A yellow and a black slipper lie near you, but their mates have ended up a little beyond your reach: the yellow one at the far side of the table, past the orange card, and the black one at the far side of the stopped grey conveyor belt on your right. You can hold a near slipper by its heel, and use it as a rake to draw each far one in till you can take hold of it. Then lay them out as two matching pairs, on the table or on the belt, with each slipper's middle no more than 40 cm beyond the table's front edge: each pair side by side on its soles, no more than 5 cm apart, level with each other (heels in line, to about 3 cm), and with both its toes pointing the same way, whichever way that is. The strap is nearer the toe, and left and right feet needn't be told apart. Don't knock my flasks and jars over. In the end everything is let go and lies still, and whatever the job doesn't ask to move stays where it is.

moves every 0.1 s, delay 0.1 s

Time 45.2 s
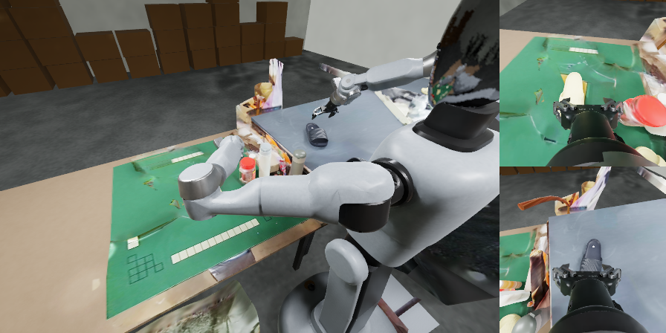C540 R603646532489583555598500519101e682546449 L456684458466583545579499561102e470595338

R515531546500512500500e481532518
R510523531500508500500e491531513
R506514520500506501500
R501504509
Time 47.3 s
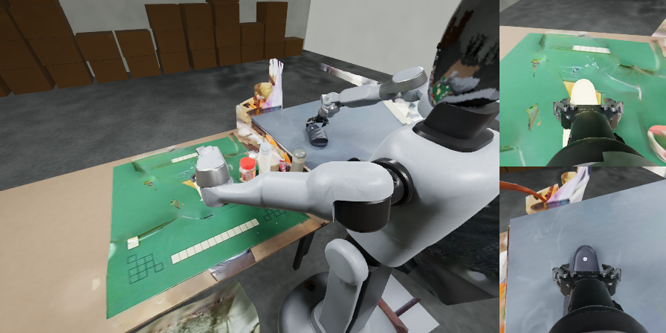C540 R608679565498583556600500504101e662574461 L432704468468583545581499559102e477602354

R500513506 L494517503
R501508504 L496511501
R500503502500499500460 L497505500500500500460
R499501500500499500460 L500503500500500500460
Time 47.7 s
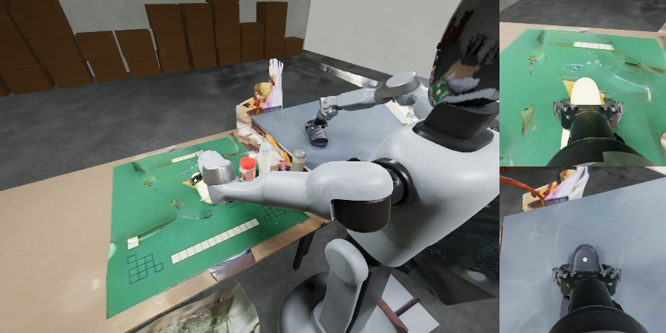C540 R608684567498583556600500504096e658578462 L430710470467583545580500560097e480605358

R500500500500499500460 L501502500500500501460
R500501499500500500460 L502503499500500500460
R500501499500500500460 L503503499499501500460
R500501499500500500460 L502503499499501500460e500497502
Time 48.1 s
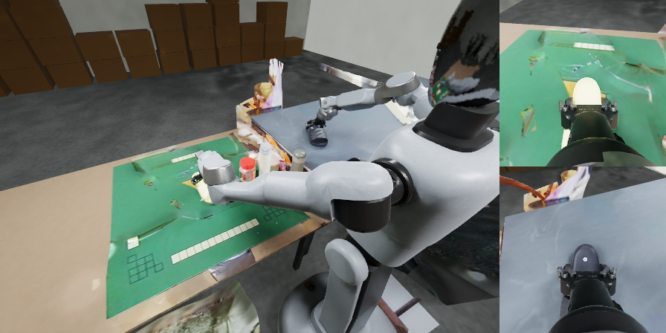C540 R608684567497583556600500504085e659578462 L429710470466583545580500560082e480605358

L502502499
R501485495 L504485496
R501468491 L507469493
R499459491 L508460496
